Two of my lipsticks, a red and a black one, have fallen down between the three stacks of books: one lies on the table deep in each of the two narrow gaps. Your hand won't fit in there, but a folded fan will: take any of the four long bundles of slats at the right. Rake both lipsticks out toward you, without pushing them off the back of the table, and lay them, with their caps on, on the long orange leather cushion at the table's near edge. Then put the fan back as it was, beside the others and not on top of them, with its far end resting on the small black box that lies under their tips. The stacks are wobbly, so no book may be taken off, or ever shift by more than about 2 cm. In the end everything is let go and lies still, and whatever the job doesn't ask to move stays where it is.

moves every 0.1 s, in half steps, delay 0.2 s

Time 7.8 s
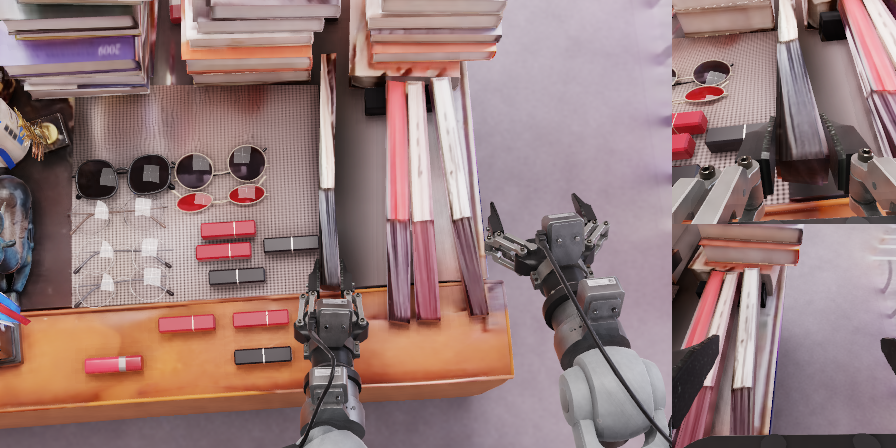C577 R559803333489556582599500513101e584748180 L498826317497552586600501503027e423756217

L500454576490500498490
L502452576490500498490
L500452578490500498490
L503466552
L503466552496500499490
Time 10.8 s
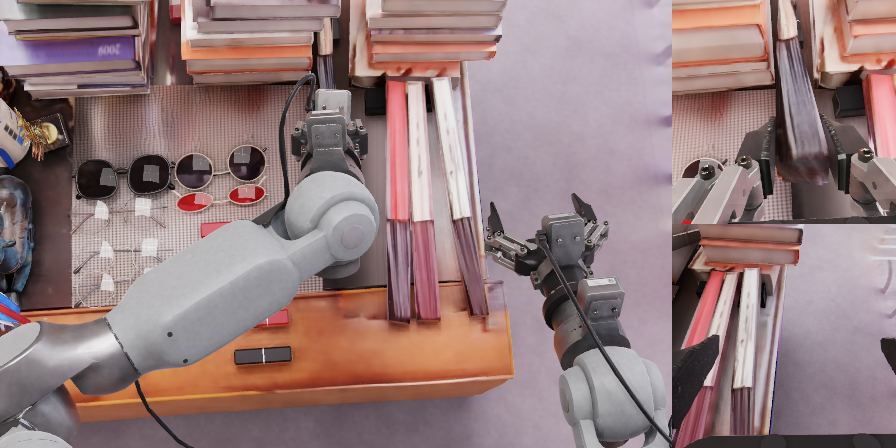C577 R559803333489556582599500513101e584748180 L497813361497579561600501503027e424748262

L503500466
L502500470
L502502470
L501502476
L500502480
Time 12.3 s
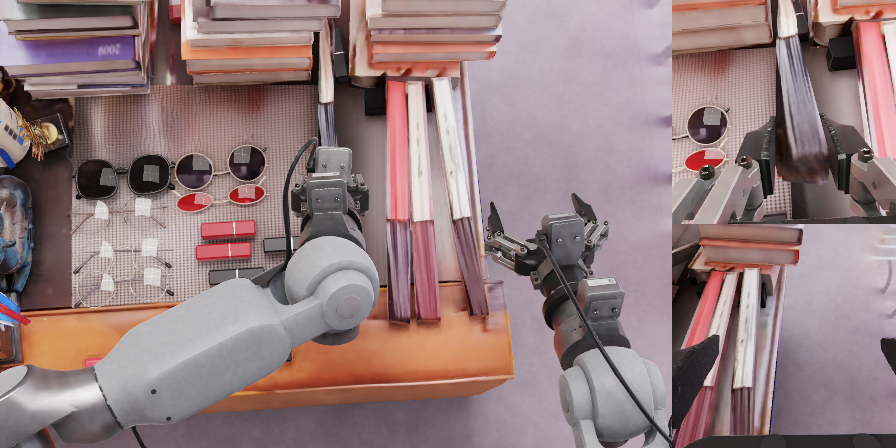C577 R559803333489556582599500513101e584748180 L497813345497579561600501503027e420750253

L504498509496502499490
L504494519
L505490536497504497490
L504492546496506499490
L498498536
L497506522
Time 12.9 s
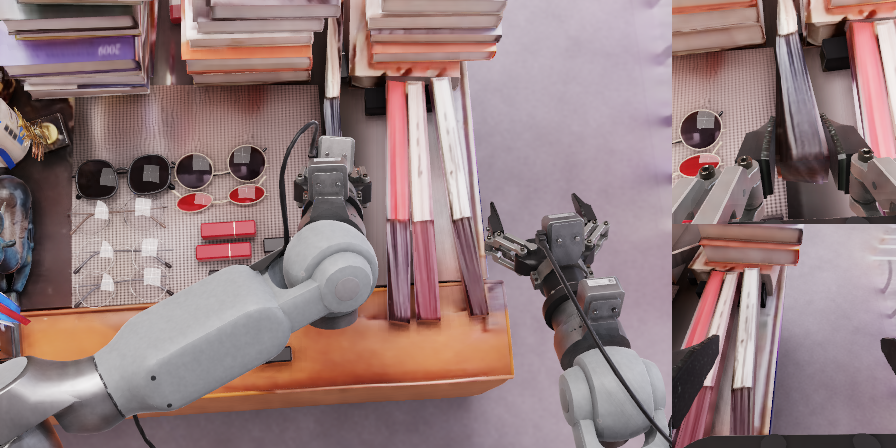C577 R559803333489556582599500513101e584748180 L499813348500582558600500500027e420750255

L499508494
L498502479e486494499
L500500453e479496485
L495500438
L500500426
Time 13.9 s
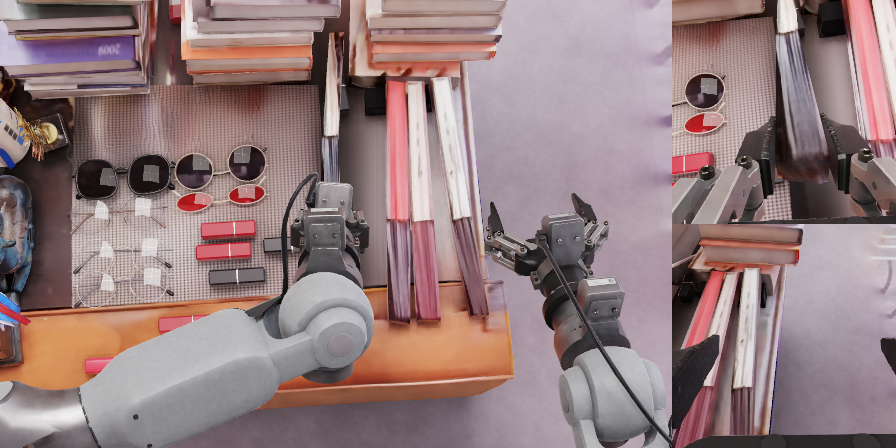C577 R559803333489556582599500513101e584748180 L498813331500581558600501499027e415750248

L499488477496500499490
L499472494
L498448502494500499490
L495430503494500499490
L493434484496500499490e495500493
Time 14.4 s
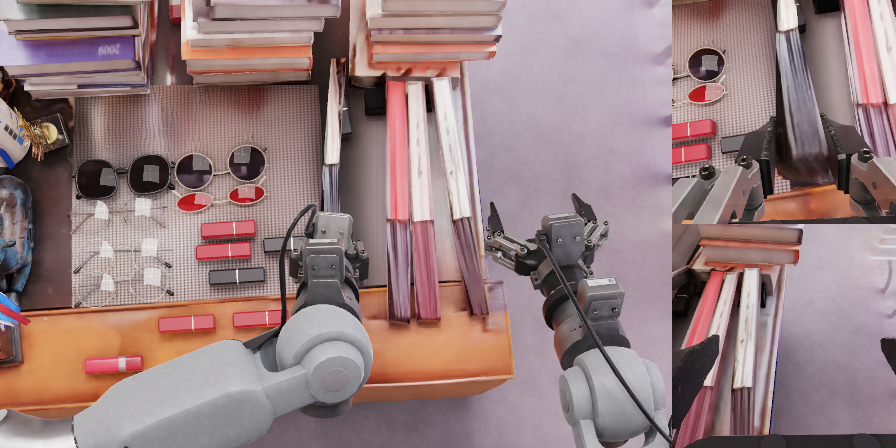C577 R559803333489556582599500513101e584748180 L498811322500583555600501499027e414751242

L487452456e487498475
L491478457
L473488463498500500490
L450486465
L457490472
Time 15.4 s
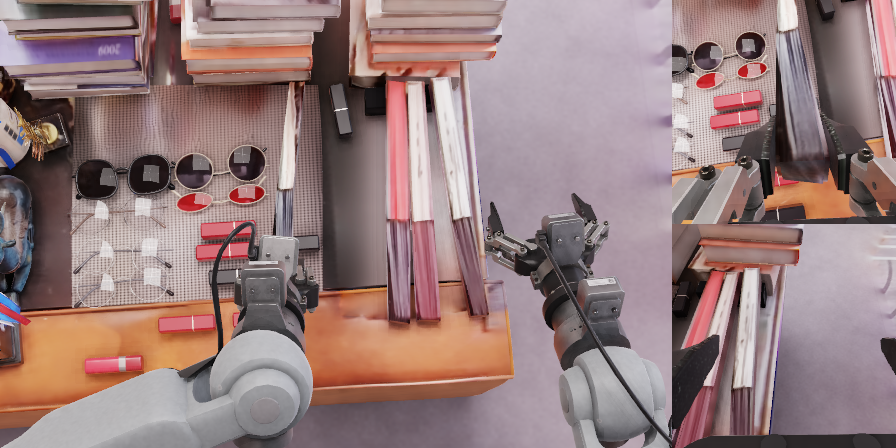C577 R559803333489556582599500513101e584748180 L482798311500586552600500499027e399741234

L441498498
L416498498
L449496499
L451496500
L443498500
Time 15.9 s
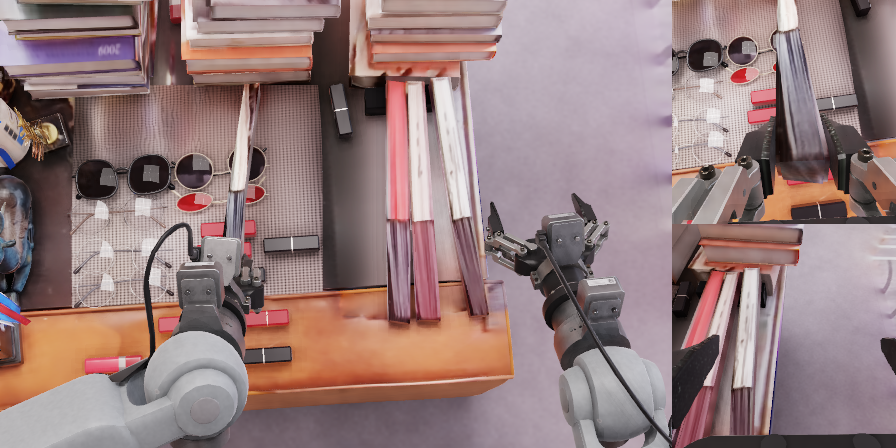C577 R559803333489556582599500513101e584748180 L468798310500586552600500500027e386729229

L418498501
L449498499
L457502501e481462486
L461504502502498498490e481460486
L448506503
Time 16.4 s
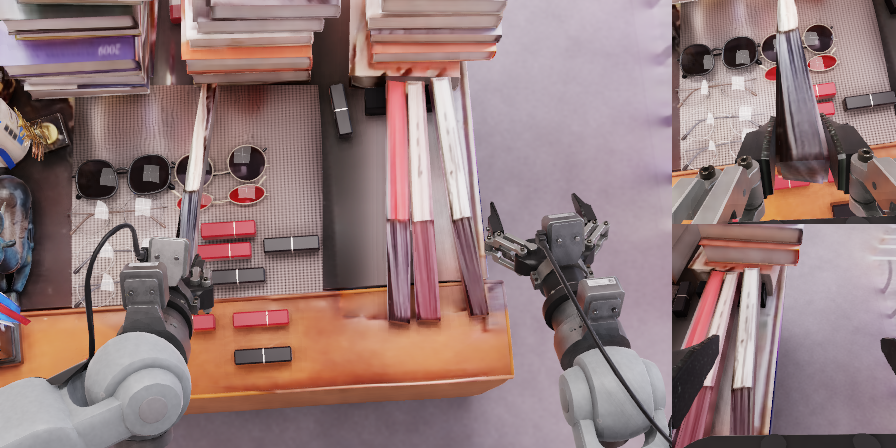C577 R559803333489556582599500513101e584748180 L455798310500586552600500500027e377715226

L458506503
L466504505503500503490
L477502503
L482504500
L481504502
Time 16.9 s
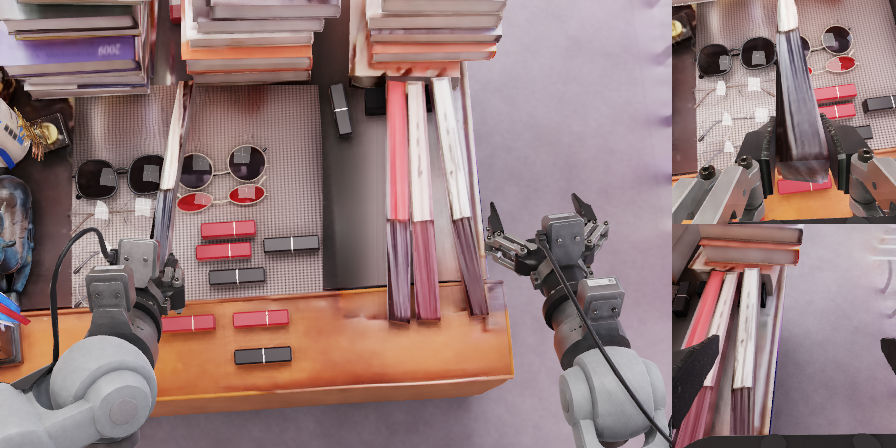C577 R559803333489556582599500513101e584748180 L447799311500585553600500500027e373707224

L479504504
L481504504
L481504504502498500490
L483504502
L487502501
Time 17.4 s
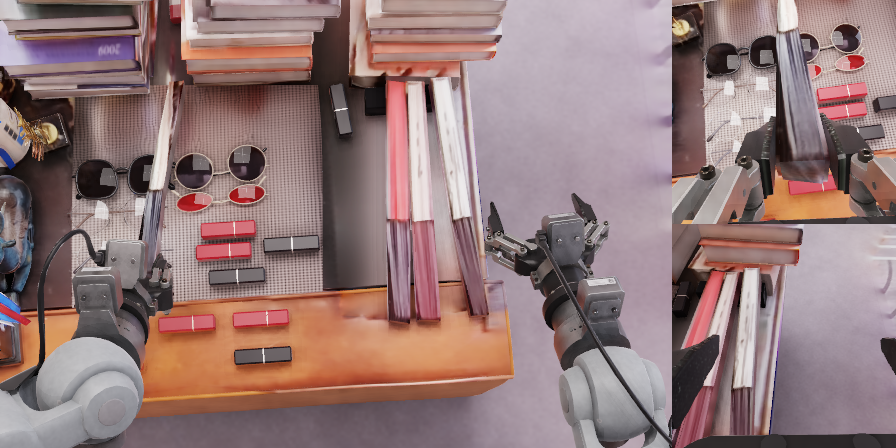C577 R559803333489556582599500513101e584748180 L443800311500584554600500500027e372703223

L493500503
L497500503
L497500503
L497498503
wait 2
L499500522
L497500540
L499498563
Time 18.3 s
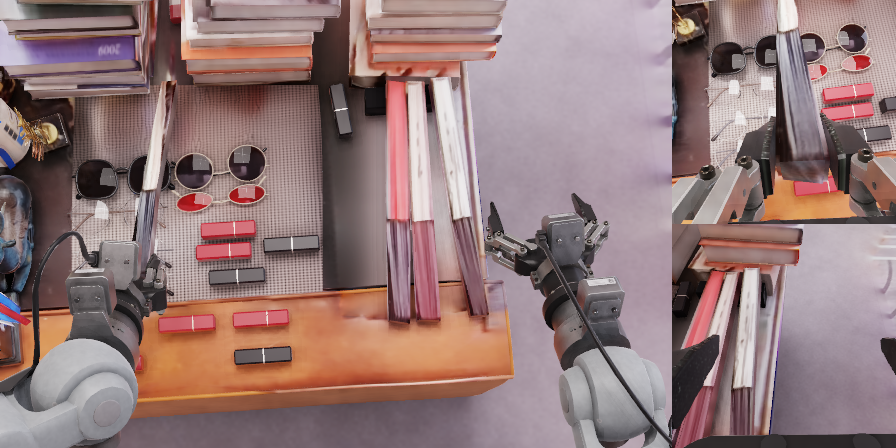C577 R559803333489556582599500513101e584748180 L441801311499584554600500501027e372703224

L500496576
L500496578
L498496577
L498498577
L500496578
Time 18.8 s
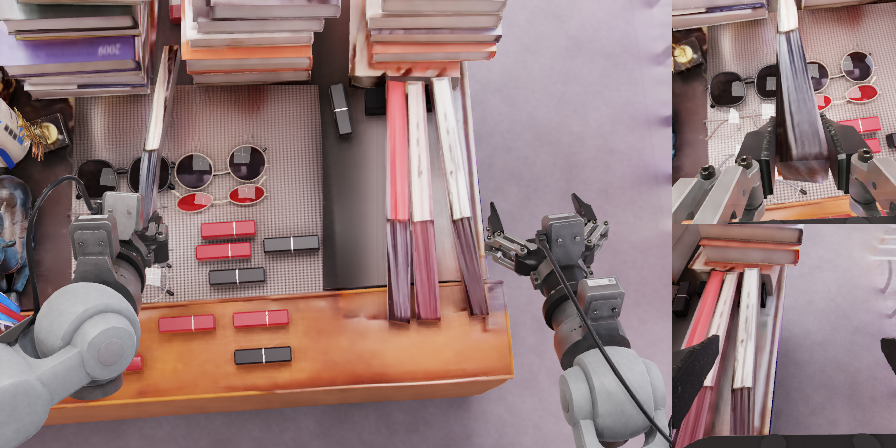C577 R559803333489556582599500513101e584748180 L441801326499584554600500501027e375711228

L500496578
L499496580
L498496575
L498496577
L500498578e516508557
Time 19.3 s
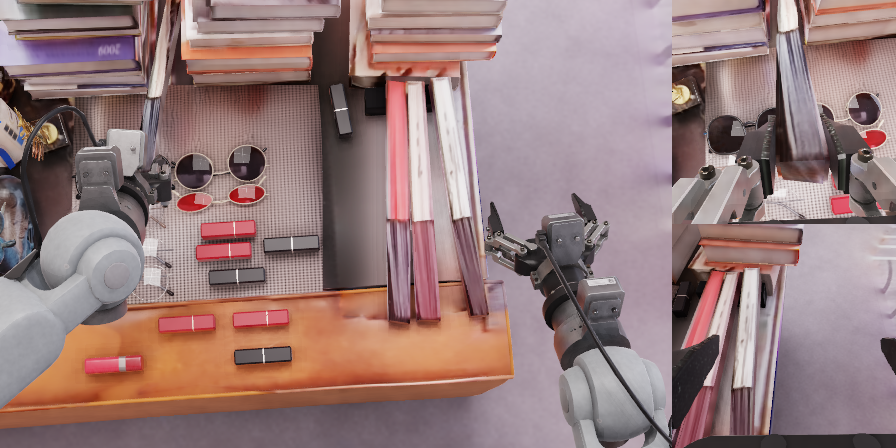C577 R559803333489556582599500513101e584748180 L441801344499584554600501501027e380719236

L500498576e516500561
L498504575
L500512576
L498512559
L494520554e515494546
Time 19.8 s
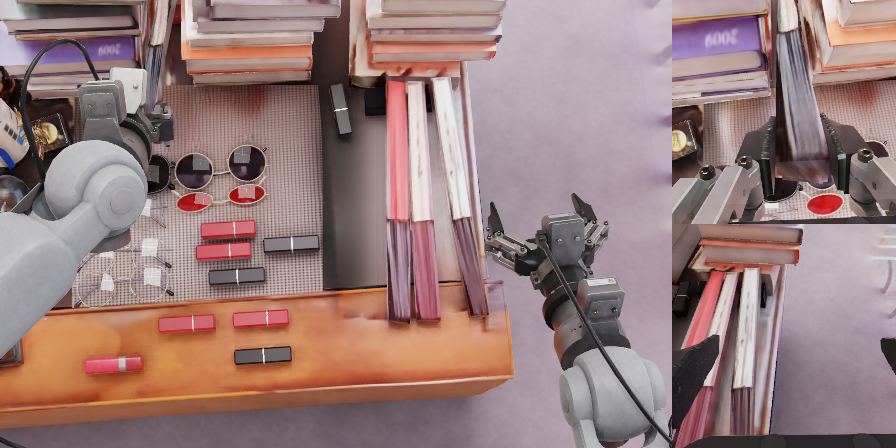C577 R559803333489556582599500513101e584748180 L441802362499584554600500501027e385723248

L496532554e516492550
L498540538
L498544520
L499540504
L502530500e503494513
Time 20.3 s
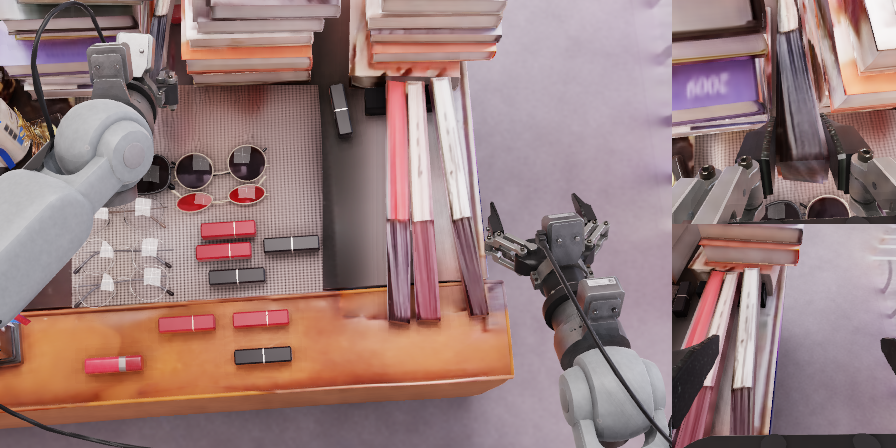C577 R559803333489556582599500513101e584748180 L441809373499584555600500501027e390724257

L503516484e491486504
L502504472
L501498447
L507500430
L507504448
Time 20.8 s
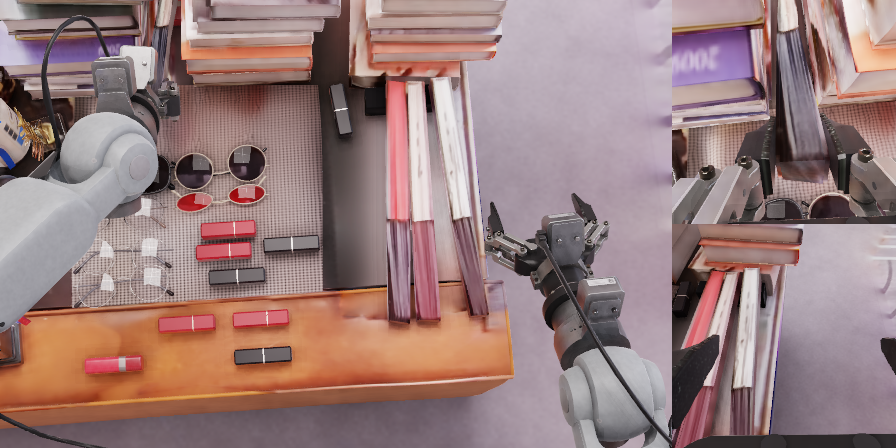C577 R559803333489556582599500513101e584748180 L440813371499584555600500501027e389723257

L509504447
L507504440
L506506446
L508504455
L505504456
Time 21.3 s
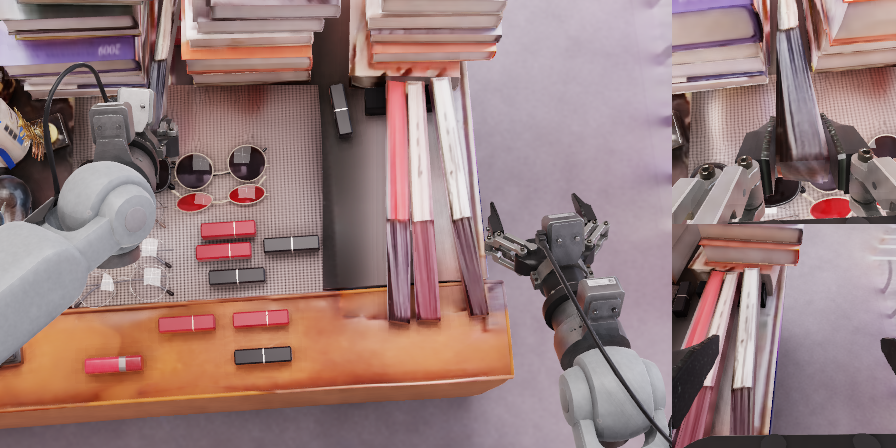C577 R559803333489556582599500513101e584748180 L441813358499583555600500501027e384720250

L505504458
L503504466
L504504472
L502504482
L502504482
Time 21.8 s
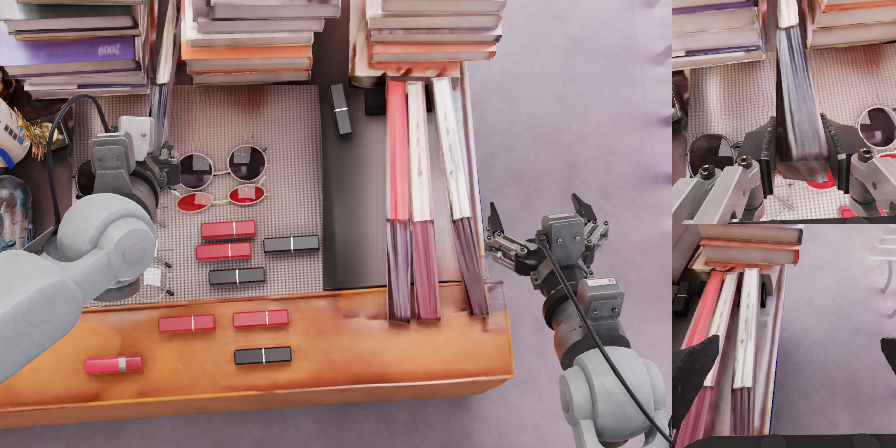C577 R559803333489556582599500513101e584748180 L442813350499584555600500501027e382719246

L502502482
L500504480
L500504480
L500504480
L501502486
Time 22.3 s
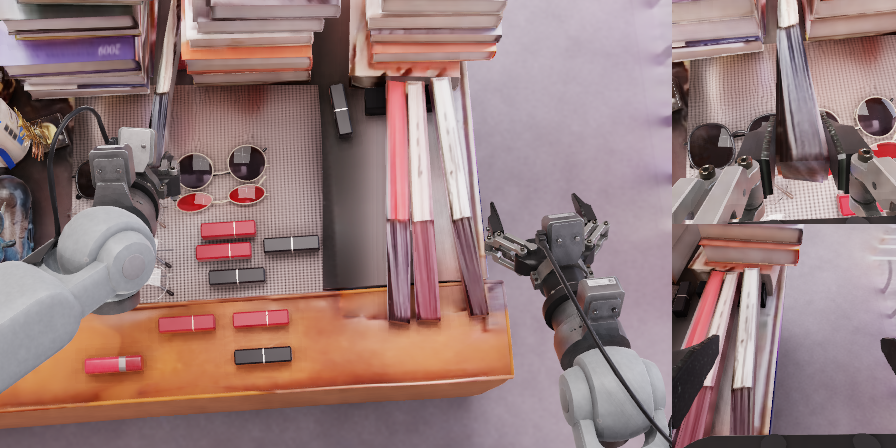C577 R559803333489556582599500513101e584748180 L442813346499584555600500501027e381718244

L502502492
L501504494
L501504494
L501502494
L501502494
L501502496
hold
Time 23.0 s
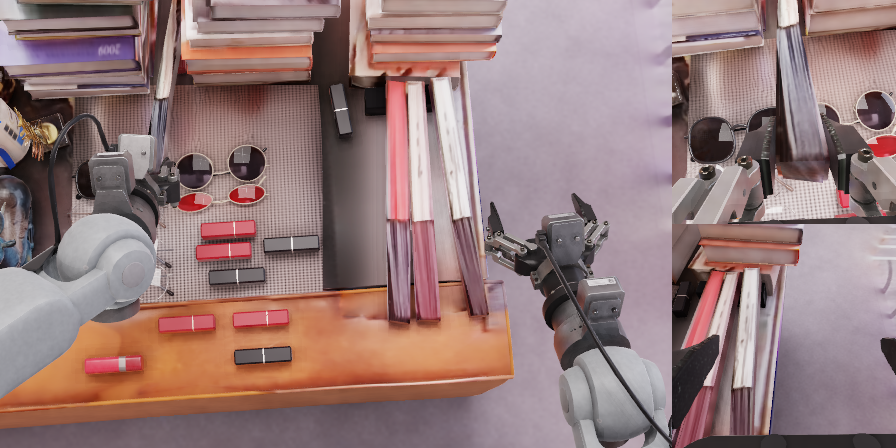C577 R559803333489556582599500513101e584748180 L442813345499584555600500501027e380717244

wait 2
L500500508
L502496517
L504488538498500502490
L506480557496498501490
L504486558
L502496549500498500490
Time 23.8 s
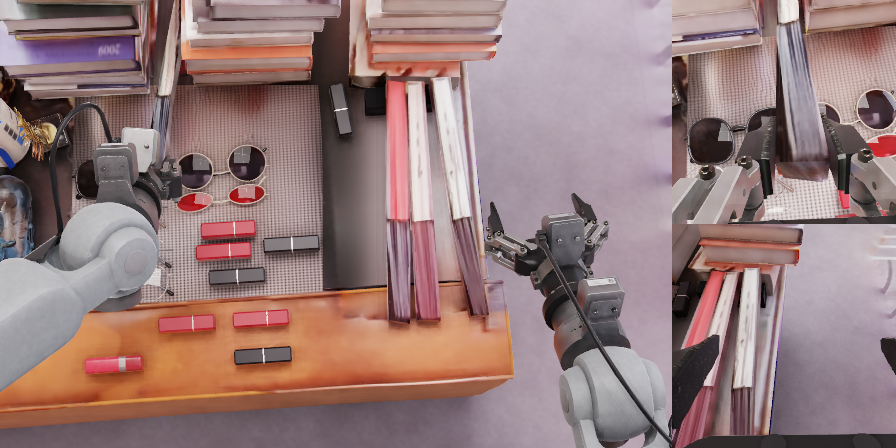C577 R559803333489556582599500513101e584748180 L442813347499586552600501501027e382718246

L500508527
L502508517
L500504500
L501498488
L502496464
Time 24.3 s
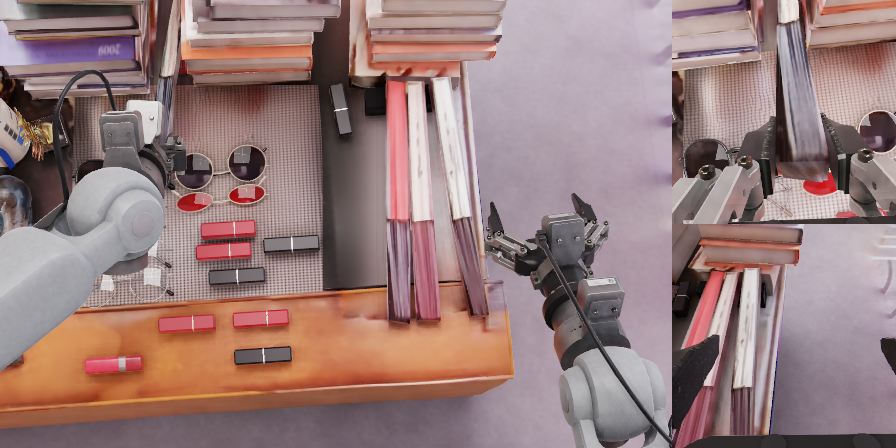C577 R559803333489556582599500513101e584748180 L443814353498586550600501502027e385721250

L499496449
L501498439
L504498435
L504498435
L502498441
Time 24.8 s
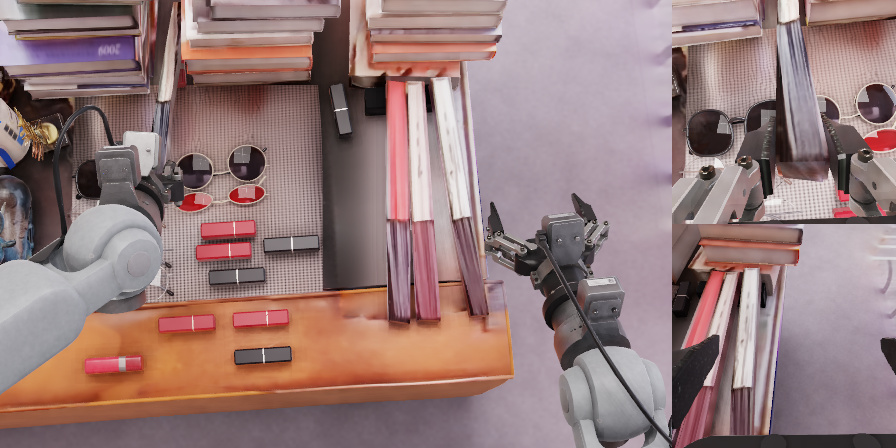C577 R559803333489556582599500513101e584748180 L442814342498586551600501502027e381718245

L503498460
L502498470
L502498474
L500498473
L501498478
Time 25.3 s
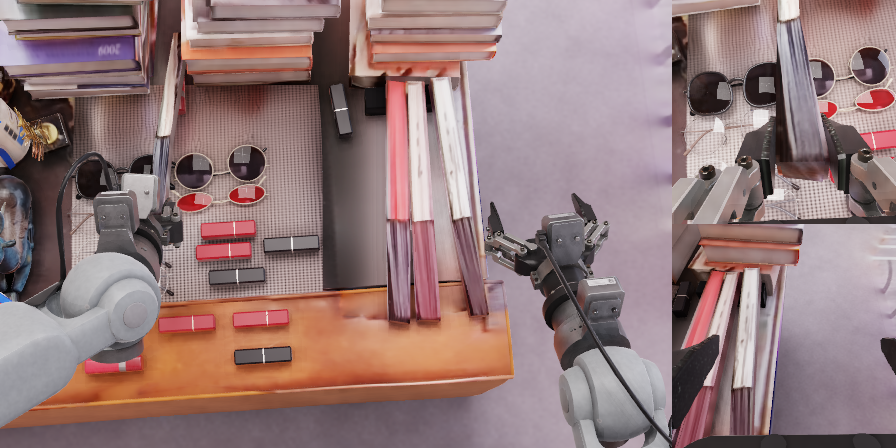C577 R559803333489556582599500513101e584748180 L443814331498586551600501502027e378714239

L501498484
L500498492
L500498492
L500498490
L501498486
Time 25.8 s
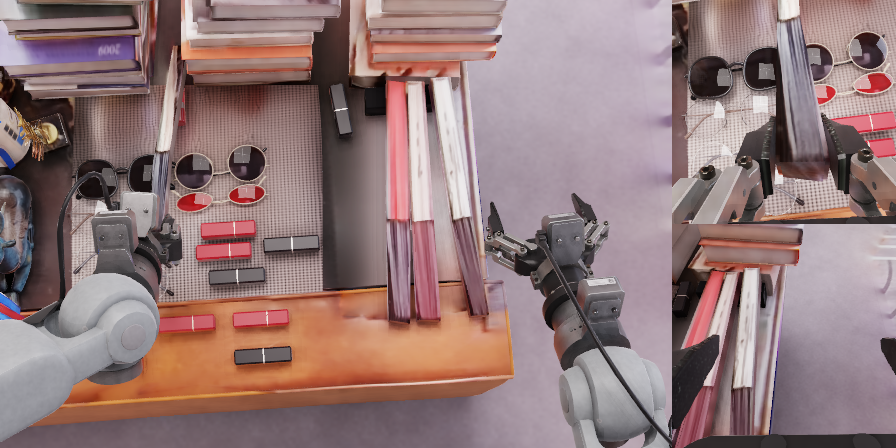C577 R559803333489556582599500513101e584748180 L443814326498586551600501502027e377713237

L500498490
L499498496
hold
hold
hold
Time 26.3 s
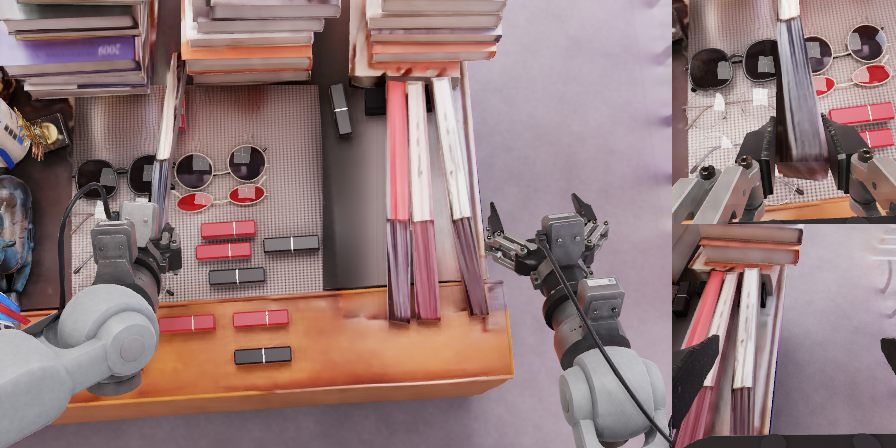C577 R559803333489556582599500513101e584748180 L443814323498586551600501502027e376712236

hold
L502488502
L502478502
L505464495502498498490
L506450491
L508462465508500500490
L509480441513502499490
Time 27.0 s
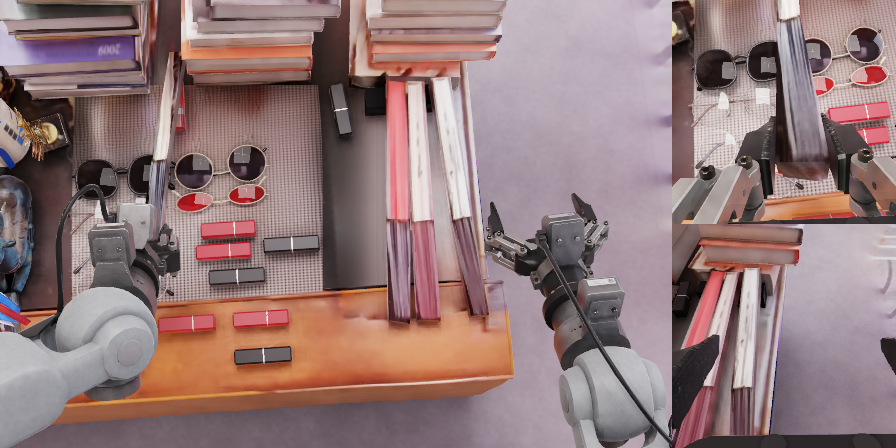C577 R559803333489556582599500513101e584748180 L443810322498586551600501502027e375710235

L508502444
L511516447506502499490
L517518448516502499490
L517526442508502500490
L527540459511502498490
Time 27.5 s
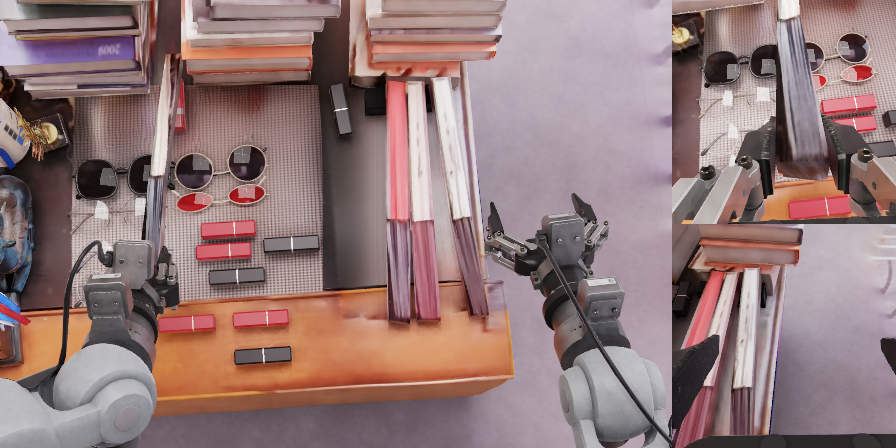C577 R559803333489556582599500513101e584748180 L444806312498580561600501502027e373706230

L535548481520500500490
L535560473515500499490
L536562477515500499490
L535560491520502500490
L540566486520502500490
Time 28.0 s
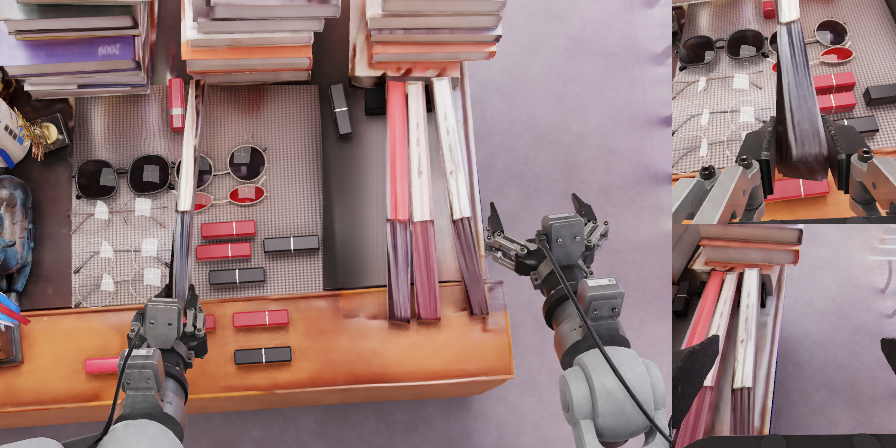C577 R559803333489556582599500513101e584748180 L452816305499570571600500501027e378718227

L541564490518500502490
L548558494516500501490
L546546498512500501490
L549530498506500501490
L563516501504502501490
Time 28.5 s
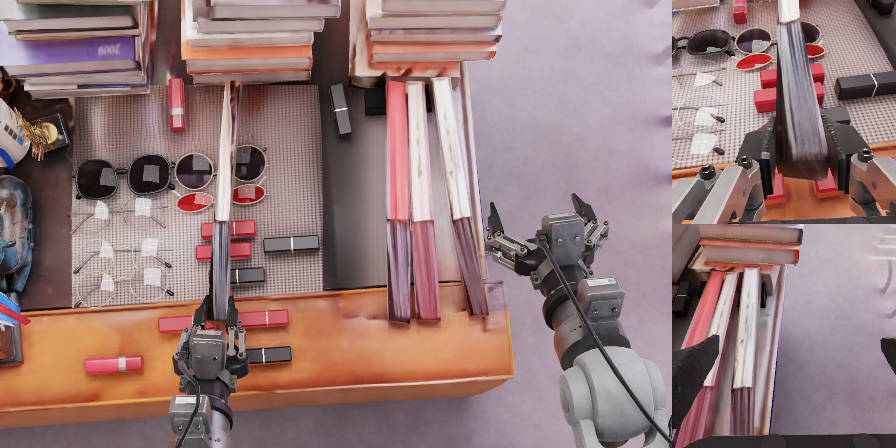C577 R559803333489556582599500513101e584748180 L463829303501557582600500500027e391735224

L571508505
L569506505
L570500509e548536496
L572496509
L570500507502502500490
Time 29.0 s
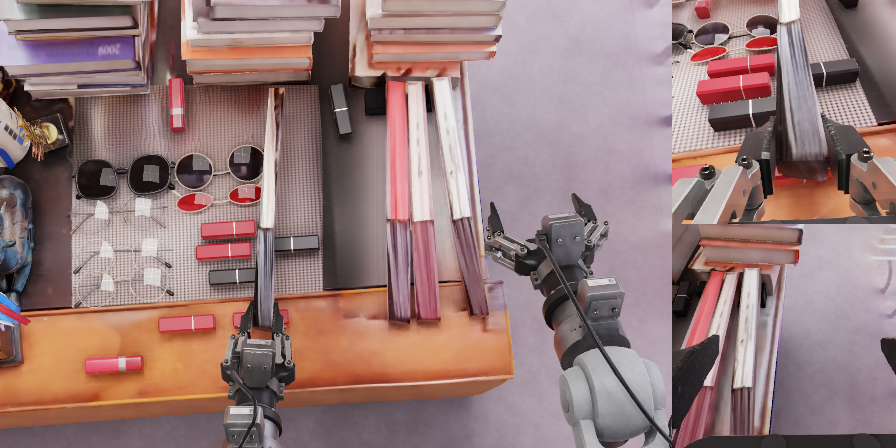C577 R559803333489556582599500513101e584748180 L478833303501555583600500498027e402745224

L572502505
L568502507
L567502512
L566508514
L552506513
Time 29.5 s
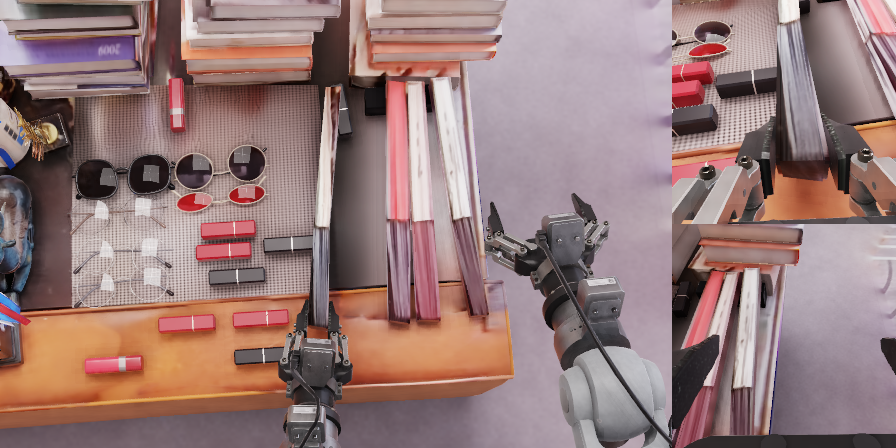C577 R559803333489556582599500513101e584748180 L496833303502555584600500497027e415753224

L542508513504502501490
L538512512e542516497
L534510512e538514494
L521514509502498498490
L511520506
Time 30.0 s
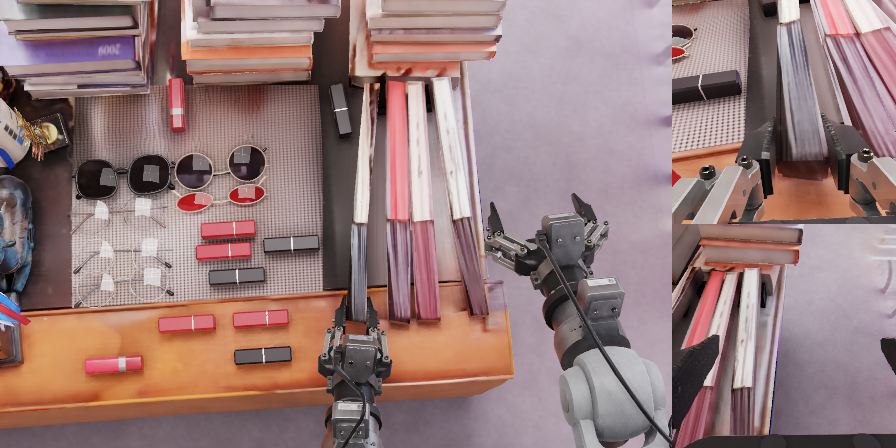C577 R559803333489556582599500513101e584748180 L508835305503553584600501496027e425758225

L507522506
L505520507502500500490
L501514506
L503512507504500501490
L503512507
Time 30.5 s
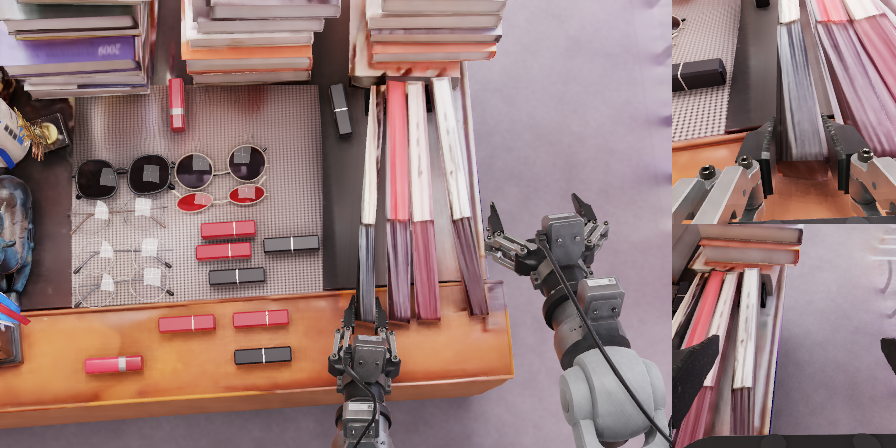C577 R559803333489556582599500513101e584748180 L510840306502552585600500497027e430759224

L501514506
L503512507
L503510507
L503504507
L503500507
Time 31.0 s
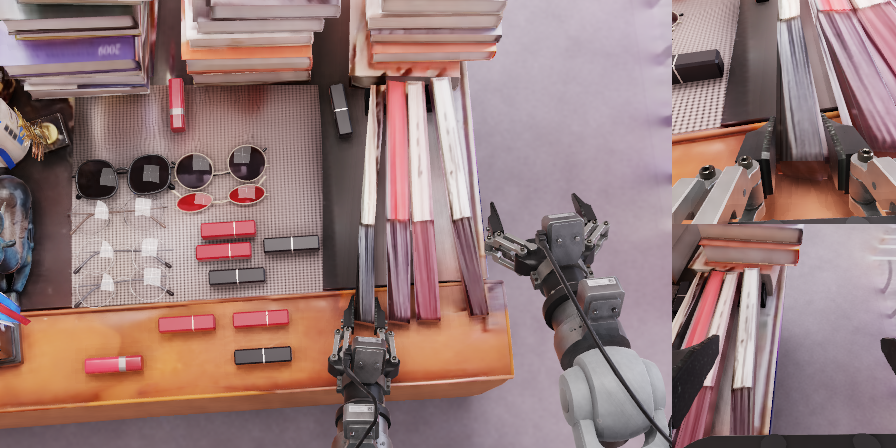C577 R559803333489556582599500513101e584748180 L510843306502551586600501497027e432760224

L503500505
L503500505
L503498505
L503498505
L502498502
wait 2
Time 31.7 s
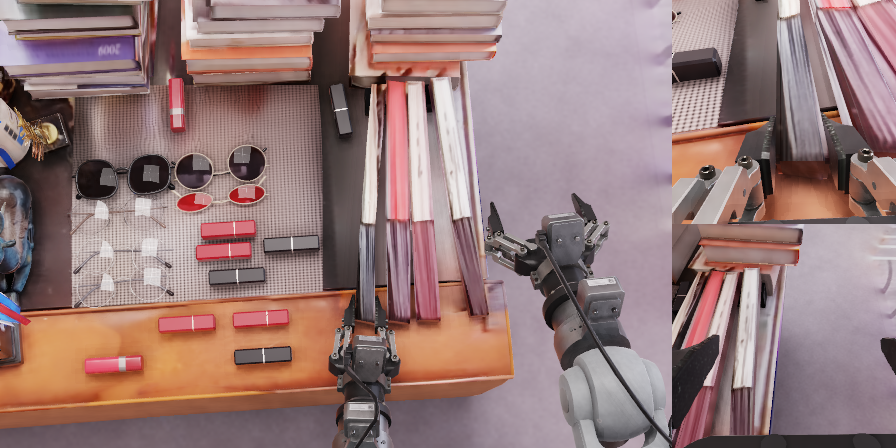C577 R559803333489556582599500513101e584748180 L510843307502551586600501497027e433760225

hold
L500500502502500498514
L500500502502500498511
L500500500500500500509
hold
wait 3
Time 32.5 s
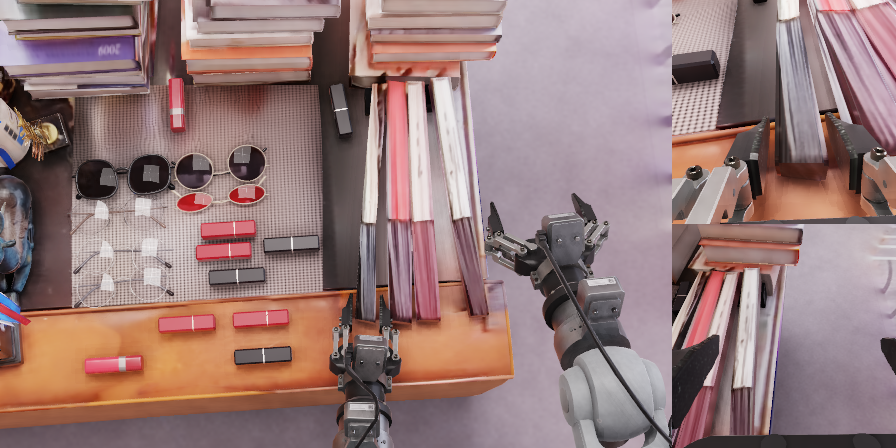C577 R559803333489556582599500513101e584748180 L510843307502551586600500497037e433760225

L498492500
L498484498
L494468499
Re527494506 L490456500
Re533492507 L472456516498502500500
L456462531496500499500
L461474530
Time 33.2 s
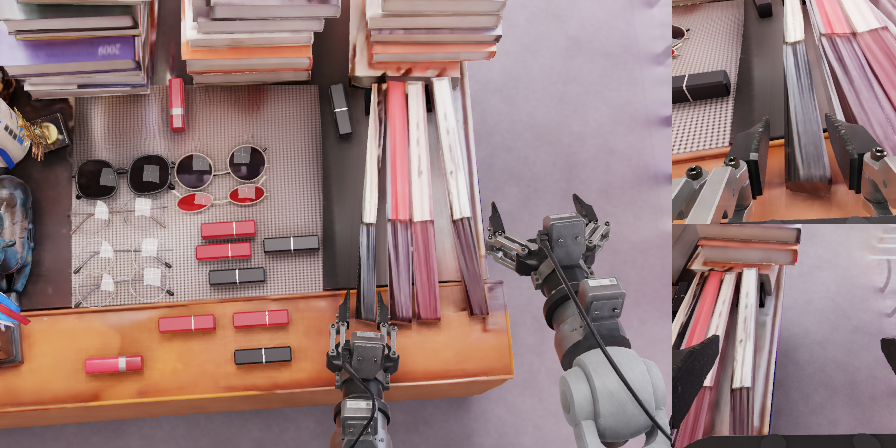C577 R559803333490556582599500512101e586747180 L509837308502551586600500497037e428759225

L466476536496500499500
L457484538494502499500
Re525494505 L442476553496500501500
R493502505e520498512 L444478551494498501506
R484506507498500498500 L448478552494498499506
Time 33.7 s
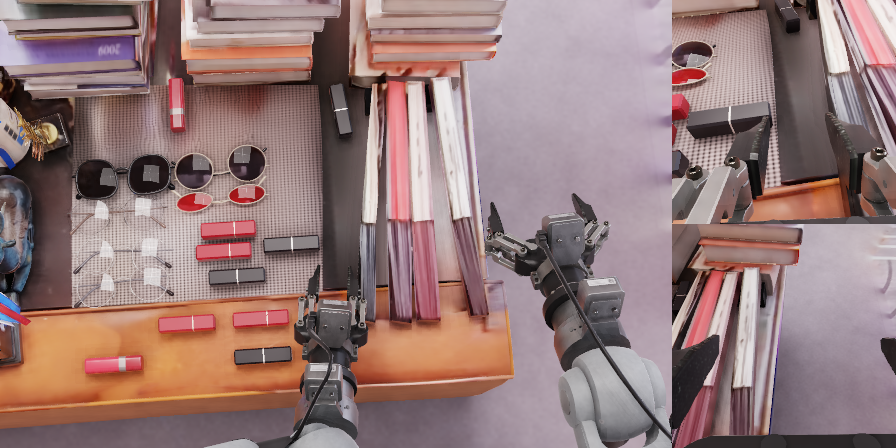C577 R559803333489556582599500513101e587747181 L498832316502555583600500497037e417754228

R480510508 L446480552496500499505
R468514516497502497491 L443488553496500501500
R458520522493504496491 L442494553494498501500
R447518525495502497493e490526547 L443494553492496500500
R447520527495502497491e497524551 L443496553492496500500
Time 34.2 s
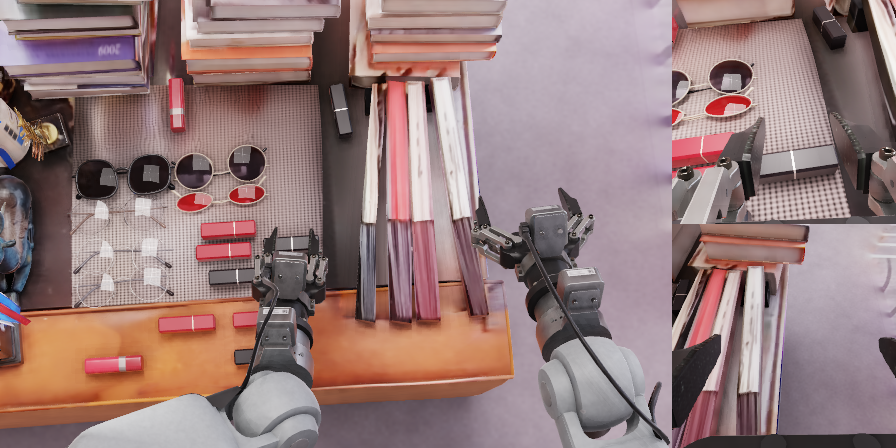C577 R554805336492558581599498512096e586750185 L484829328502560580600499498043e407748233

R445524525493502494493 L443498555494498501500
R443522527495502497495 L439500554494498501500
R445522527495502497492e482522553 L437504554491496502500
R449526526493504494493e491520559 L439502554491496502500
R445524527493502494494 L439500554492496500500
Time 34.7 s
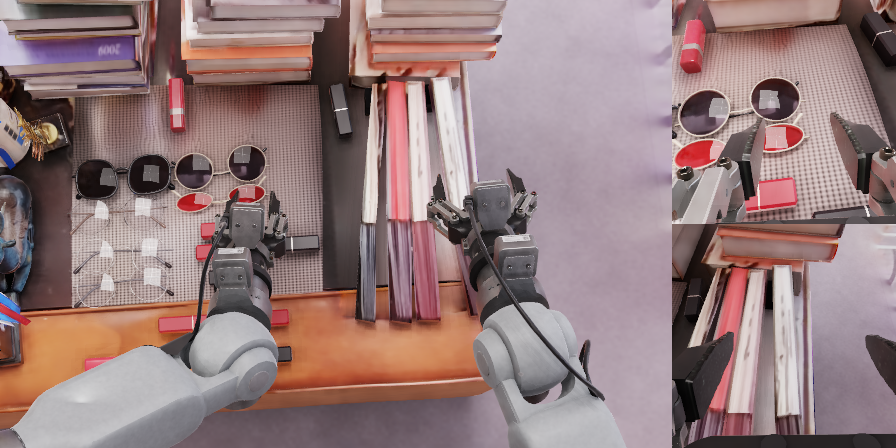C577 R541809343496562579599495509085e580756197 L471829340500567575600499501043e401743238

R444524525493502496491 L437502554492496500500
R447524525495502495493e479514559 L437504556493496503500
R447526525495502495495e488512565 L437504554493496503500
R445526527493502494492 L435504554491496502500
R443526527493502494493 L435502554492496500500
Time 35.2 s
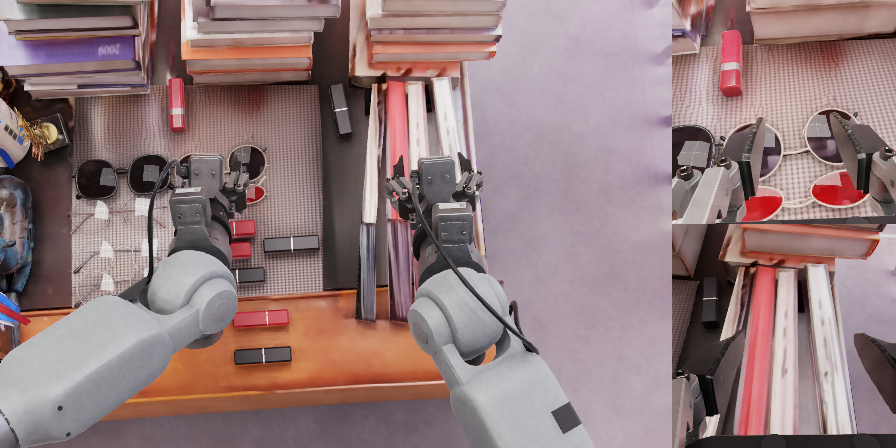C577 R528815350501566575599491506073e573761211 L458831353498572569600499504043e398739243

R448524524493502494495e472506562 L442500551494496501500
R452532524491504494491e479502569 L451502537493496503500
R448532532493502492492 L463502527
R458526524495502495494 L478502518
R465532519495502495490 L486502507
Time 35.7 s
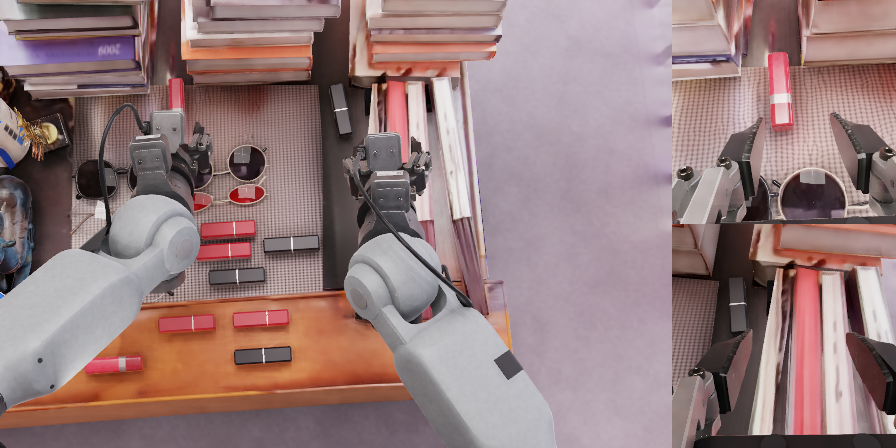C577 R515820357506570571599487505062e566763226 L446831364496577564600499507043e397737249

R469538520493504494491e485494562 L494502501
R472534516495502495493e499492563
R482526517497500493490
R487528512495502495491
R486524509495502497494e497490542
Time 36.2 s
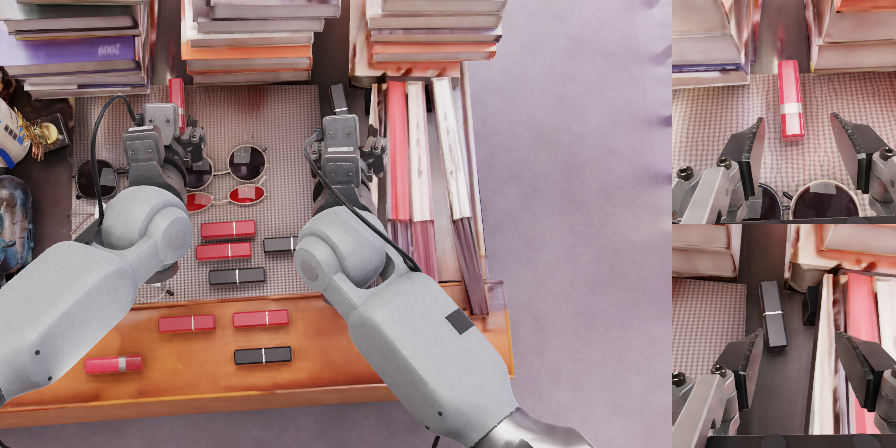C577 R505827362509572569599485504049e558762239 L444831365496577564600500507043e397736249

R490518508e507490544
R498514508499502496500
R499514504
R496514501e509490533
R498514502498502498500e516488540
